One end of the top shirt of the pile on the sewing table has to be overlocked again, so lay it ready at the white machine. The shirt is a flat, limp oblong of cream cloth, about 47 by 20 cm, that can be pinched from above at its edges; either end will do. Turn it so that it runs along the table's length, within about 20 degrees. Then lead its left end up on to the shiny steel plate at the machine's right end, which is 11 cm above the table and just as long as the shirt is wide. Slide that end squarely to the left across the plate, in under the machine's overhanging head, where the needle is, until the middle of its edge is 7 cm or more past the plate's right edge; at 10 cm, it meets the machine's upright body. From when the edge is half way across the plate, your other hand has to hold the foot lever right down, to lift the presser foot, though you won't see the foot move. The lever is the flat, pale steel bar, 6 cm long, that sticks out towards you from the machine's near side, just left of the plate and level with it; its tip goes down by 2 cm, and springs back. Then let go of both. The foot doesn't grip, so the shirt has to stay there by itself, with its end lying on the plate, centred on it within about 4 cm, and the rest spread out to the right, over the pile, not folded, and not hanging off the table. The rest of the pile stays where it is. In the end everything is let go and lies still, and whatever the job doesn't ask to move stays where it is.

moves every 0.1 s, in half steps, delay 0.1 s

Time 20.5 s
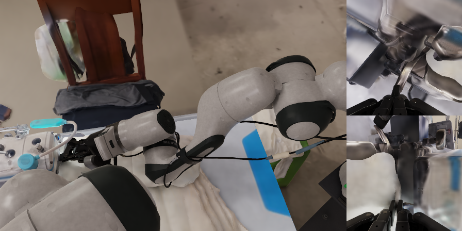C554 R417720367411546495454411498009e573652371 L415734330463585537572501569000e472589268

R486510489 L500524503496502496500
R487506493 L500524503496502496500
R492500500 L500524503496502496500
R494498503 L500524503496502496500
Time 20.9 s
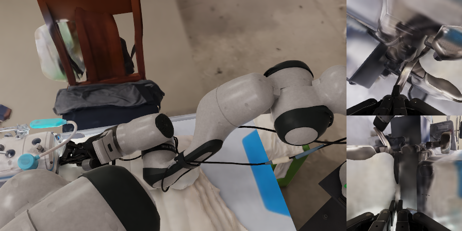C554 R416722365411546495454411499009e572655370 L415734330463585537572501569000e472589268

R497496503 L500524503496502496500
R497496503 L500524503496502496500
R500494503 L500524503496502496500
R500494503 L500524503496502496500
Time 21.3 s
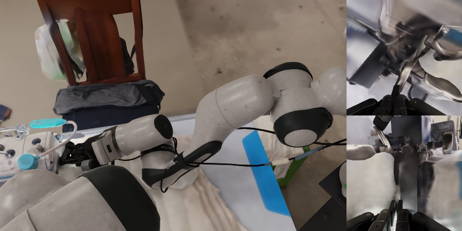C554 R416722365411546495454411498009e572656370 L415734330463585537572501569000e472589268

R500496503 L500524503496502496500
R500496503 L500524503496502496500
R500496503 L500524503496502496500
R501496501 L500524503496502496500
R501496501 L500524503496502496500
L500524503496502496500
L500524503496502496500
L500524503496502496500
L500524503496502496500
L500524503496502496500
L500524503496502496500
L500524503496502496500
L500524503496502496500
L500524503496502496500
L500524503496502496500
L500524503496502496500
L500524503496502496500
L500524503496502496500
L500524503496502496500
L500524503496502496500
L500524503496502496500
R501502499500500500514 L500524503496502496500
R503502500500500500511 L500524503496502496500
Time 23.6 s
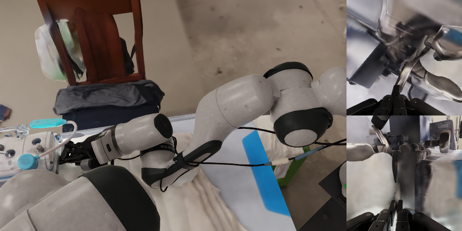C554 R415721366411545495455411498009e572656370 L415734330463585537572501569000e472589268

R501502499500500500511 L500524503496502496500
R501502499500500500509 L500524503496502496500
R501502499 L500524503496502496500
R501504499 L500524503496502496500
